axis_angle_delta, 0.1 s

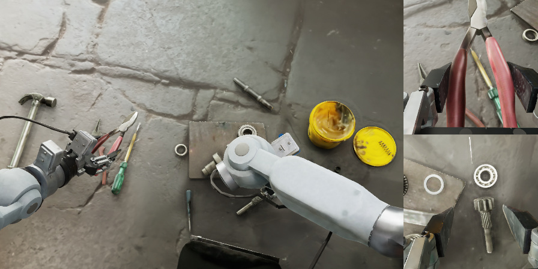R 455 -83 98, 20 -20 -96, -73 -69 -1, 56. L 449 312 108, 69 -31 -66, -40 -92 1, 57. Camera 109 -4 1187, 36 9 -93, 24 -97 0

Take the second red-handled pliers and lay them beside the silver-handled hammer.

right position: -0.1 -0.9 -0.7; rotation: -0.72 -0.66 0.21 2.2; gripper: 5.7
left position: -0.2 4.0 -1.0; rotation: 0.12 0.10 0.99 4.6; gripper: 1.6
